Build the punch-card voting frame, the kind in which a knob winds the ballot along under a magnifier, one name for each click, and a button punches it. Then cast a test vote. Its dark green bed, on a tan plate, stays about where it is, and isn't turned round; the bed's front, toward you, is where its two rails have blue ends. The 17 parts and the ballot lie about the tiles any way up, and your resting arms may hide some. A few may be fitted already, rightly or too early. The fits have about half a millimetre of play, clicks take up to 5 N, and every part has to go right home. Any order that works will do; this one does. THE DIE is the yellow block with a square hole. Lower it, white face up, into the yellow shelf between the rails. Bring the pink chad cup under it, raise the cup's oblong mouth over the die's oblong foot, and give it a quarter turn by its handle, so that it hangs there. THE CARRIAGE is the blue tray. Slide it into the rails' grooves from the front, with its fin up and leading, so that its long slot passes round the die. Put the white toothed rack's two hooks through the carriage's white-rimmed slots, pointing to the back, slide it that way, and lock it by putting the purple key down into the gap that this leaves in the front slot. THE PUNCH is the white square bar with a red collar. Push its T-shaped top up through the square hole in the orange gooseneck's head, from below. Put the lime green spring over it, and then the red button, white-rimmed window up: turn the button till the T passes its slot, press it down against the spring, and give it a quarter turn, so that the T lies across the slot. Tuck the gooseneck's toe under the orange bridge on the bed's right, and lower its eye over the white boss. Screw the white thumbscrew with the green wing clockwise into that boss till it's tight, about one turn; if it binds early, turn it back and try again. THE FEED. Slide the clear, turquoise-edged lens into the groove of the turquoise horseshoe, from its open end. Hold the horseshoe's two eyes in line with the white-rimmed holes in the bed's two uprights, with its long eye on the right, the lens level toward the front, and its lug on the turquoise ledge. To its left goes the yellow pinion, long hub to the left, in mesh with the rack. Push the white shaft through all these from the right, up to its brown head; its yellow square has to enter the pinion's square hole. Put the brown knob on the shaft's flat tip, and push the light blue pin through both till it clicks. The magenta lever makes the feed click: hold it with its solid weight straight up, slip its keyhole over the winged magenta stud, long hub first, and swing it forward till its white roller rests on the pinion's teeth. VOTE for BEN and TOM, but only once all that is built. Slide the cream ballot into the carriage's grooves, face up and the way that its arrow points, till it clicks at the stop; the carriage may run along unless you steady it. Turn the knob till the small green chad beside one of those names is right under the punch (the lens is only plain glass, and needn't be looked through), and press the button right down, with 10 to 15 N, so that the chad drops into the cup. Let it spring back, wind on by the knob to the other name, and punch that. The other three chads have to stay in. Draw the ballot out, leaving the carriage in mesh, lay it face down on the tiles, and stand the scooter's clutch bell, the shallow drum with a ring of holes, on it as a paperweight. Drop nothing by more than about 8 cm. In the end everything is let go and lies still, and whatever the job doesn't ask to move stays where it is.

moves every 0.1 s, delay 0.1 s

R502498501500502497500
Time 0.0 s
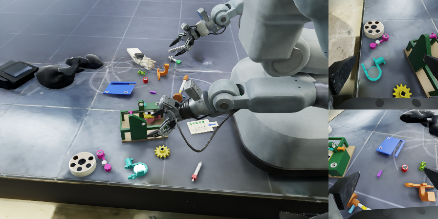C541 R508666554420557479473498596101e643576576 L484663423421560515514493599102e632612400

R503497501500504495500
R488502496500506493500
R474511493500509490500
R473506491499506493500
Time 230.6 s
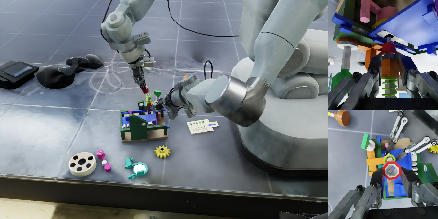C541 R474670482526596501505500400027e501554545 L480693476436563544443500418024e543597372

R500499502500517501490 L499497501
R501498500499517500490 L499497501
R500498502500517500490 L498497501
R500498501500517500490 L498497501
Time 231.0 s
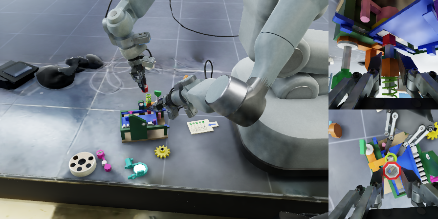C541 R474670484525597494479500402027e503554550 L480693476436563544443500418024e543597372

R500499501500517500490 L498497501
R500499501499517500490 L498497501
R501499500499516501490 L498498501
R500499502500517501490 L498498501
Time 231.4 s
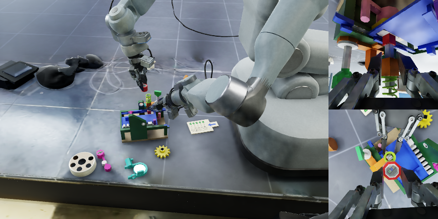C541 R474669485521597487451499413027e505554557 L480693476436563544443500418024e543597372

R501498500500517500490 L498498501
R501498499499509500490 L498498501
R502499498 L498498501
R501500498 L498498501
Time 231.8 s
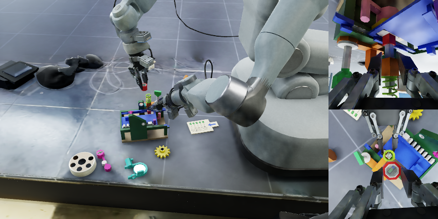C541 R475669486520597484442499419027e507554560 L480693476436563544443500418024e543597372

L498498501
L499498501
L499498501
L499499501
L499499501
L499499501
L499499501
L499499501
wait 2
R504501498
R508502495
R511503494501500500490
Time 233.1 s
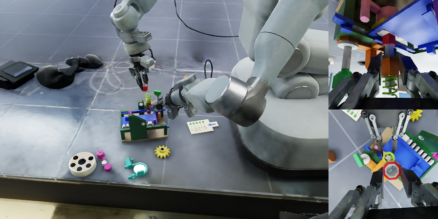C541 R476669484519597484442498419027e507555560 L480692476436563544443500418024e543597372

R511503494
R508505496
R504507499
R502507501
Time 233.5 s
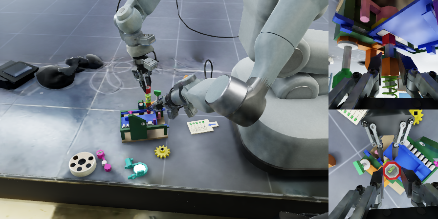C541 R479671483519597485442499419027e507556559 L480692476436563544443500418024e543597372

R500507501
R500507501
R501507501
R500506502
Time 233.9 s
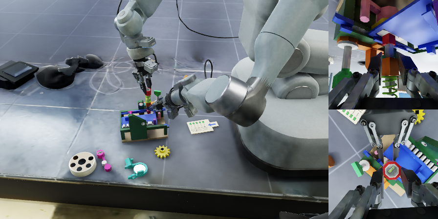C541 R479674483519597485442499419027e507557558 L480692476436563544443500418024e543597372

R500506502
R500506502
R501506501
R501505501
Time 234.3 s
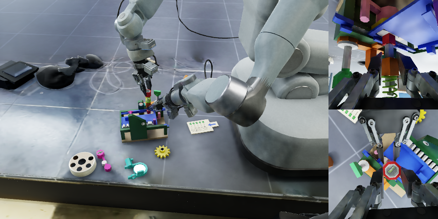C541 R478676483519597485442499419027e507558558 L480692476436563544443500418024e543597372

R501504501
R501504501
R501504501
R501504502
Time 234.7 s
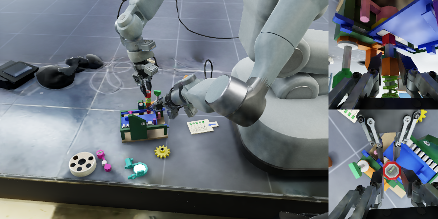C541 R478676483519597485442499419027e507558558 L480692476436563544443500418024e543597372

R501504502
R501504502
R501503502
R501502502
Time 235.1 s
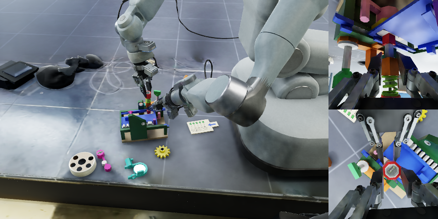C541 R478677483519597485442499419027e507559557 L480692476436563544443500418024e543597372

R501502501
R501502501
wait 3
L500500500500500500514
L500500500500500500506
L500500500
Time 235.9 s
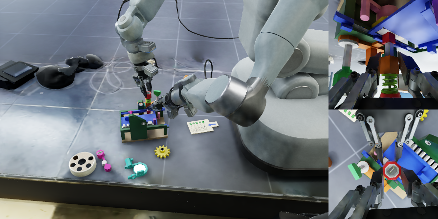C541 R479678483519597485442499419027e507559557 L478690478435561546443500418032e543597372

L500500500500500500500
hold
hold
L501501499500500500507
L501501499500500500507
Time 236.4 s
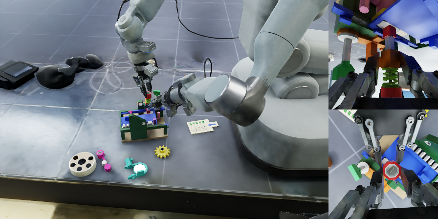C541 R479678483519597485442499419027e507559557 L478690478435561546443500418033e542597372

L501502499500500500506
L502502500
L503508495
L504512492497499498500
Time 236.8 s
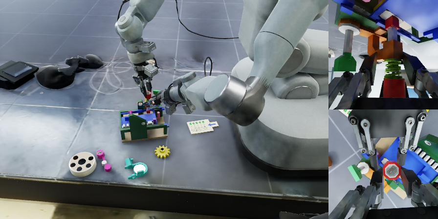C541 R479678483519597485442499419027e507559557 L477687480434558547442501418039e542597372

L504512492497499498500
L504512492498499498500
L505517490497498496500
L506521489496497495500
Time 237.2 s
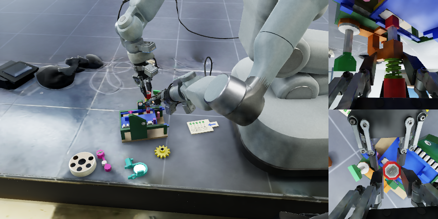C541 R479678483519597485442499419027e507559557 L477687480434559547443501418040e542597372

L506525489496497496500
L500500500500500500495
L500500500500500500495
L501497498500500500494
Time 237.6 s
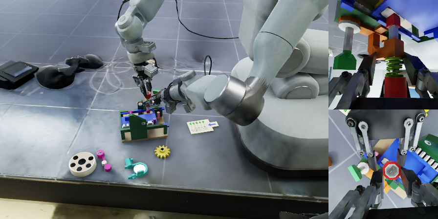C541 R479678483519597485442499419027e507559557 L477687481434558547444502417041e542597372

L501493498500500500505
L501489498
L502491498
R502502501 L515509497497501496500
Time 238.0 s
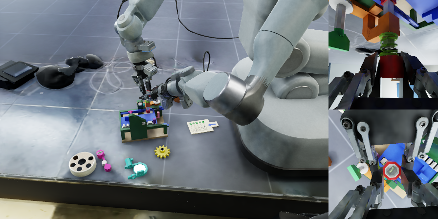C541 R478677482519597484442498419027e506559557 L473679481431555546445501417038e541595371

R502504503 L515511499498501496500
R502504503 L514512500499501496500
R502504504 L514512500499501496500
R502504504 L514512500499502497500
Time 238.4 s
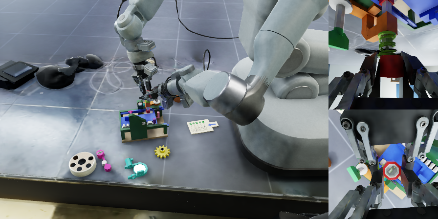C541 R478676482519597484442498419027e506559557 L473679480431556546445501416039e542595370

R502504503 L525512492499502497514
R501504503 L533511486499501497500
R500504503 L534514482497501496496
R498502503 L524518484496501496490
